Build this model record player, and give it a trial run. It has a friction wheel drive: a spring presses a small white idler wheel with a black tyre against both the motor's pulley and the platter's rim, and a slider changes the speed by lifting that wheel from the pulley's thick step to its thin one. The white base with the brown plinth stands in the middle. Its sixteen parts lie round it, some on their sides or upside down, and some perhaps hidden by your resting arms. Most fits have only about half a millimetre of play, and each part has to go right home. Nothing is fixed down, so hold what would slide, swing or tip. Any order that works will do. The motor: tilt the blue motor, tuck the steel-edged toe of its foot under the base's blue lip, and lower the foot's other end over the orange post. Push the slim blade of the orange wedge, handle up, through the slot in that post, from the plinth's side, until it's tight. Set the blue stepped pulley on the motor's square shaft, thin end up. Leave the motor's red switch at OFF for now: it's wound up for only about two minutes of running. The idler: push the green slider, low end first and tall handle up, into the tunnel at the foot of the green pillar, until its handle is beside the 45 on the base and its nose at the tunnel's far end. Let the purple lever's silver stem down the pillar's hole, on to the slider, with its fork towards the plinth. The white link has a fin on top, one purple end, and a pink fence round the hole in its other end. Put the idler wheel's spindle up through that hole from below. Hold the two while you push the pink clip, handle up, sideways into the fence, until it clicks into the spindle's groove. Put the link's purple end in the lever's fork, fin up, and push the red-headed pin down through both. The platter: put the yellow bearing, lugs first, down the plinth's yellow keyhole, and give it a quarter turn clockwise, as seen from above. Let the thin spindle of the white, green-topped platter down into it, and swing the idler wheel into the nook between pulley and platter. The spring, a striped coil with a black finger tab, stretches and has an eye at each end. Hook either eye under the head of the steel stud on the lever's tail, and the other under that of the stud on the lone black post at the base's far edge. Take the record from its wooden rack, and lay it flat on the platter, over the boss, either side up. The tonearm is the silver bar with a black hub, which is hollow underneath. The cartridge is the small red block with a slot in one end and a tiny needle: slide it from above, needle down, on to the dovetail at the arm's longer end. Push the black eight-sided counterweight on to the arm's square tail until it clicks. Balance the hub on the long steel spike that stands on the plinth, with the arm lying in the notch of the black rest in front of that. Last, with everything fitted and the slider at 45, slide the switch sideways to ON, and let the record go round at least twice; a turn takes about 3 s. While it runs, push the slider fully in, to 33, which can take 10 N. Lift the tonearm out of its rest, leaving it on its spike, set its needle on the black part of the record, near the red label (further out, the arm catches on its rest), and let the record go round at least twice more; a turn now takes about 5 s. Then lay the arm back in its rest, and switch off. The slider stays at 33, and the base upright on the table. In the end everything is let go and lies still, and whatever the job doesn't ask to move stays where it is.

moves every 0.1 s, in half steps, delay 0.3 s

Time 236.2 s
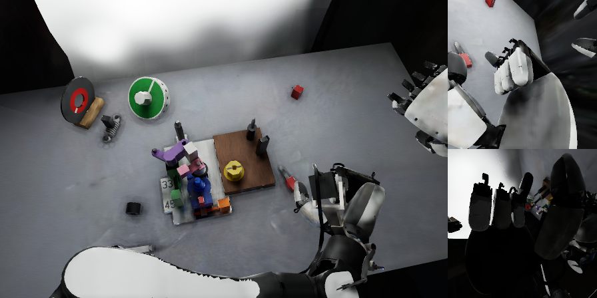C565 R582605314478596515564526427033 L546637297464583543586510551031

L505524497503494505500
L505520497503496505500
L503520496503496505500
L503520496503496505500
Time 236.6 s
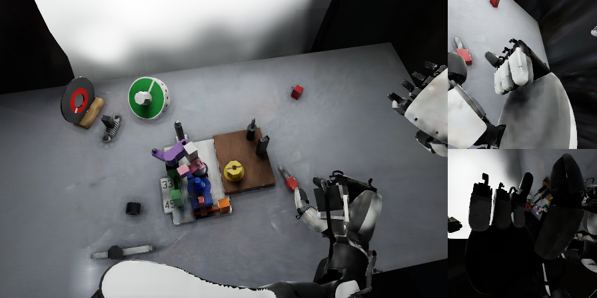C565 R582605314478596515564526427033 L547643297458579545582512556031

L503520496503496505500
L503512496
L501506496
hold
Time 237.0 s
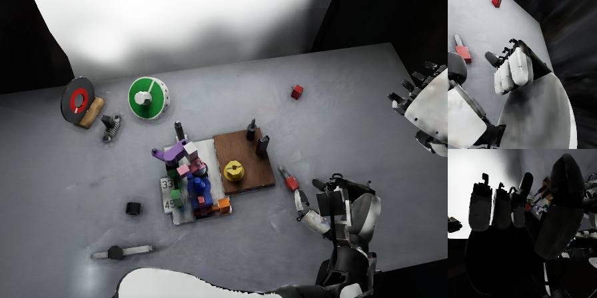C565 R582605314478596515564526427033 L547646297455576546581512558031

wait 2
L483506518491506495500
L471508532483510491500
L461504543483510491500
L468492538495506495500
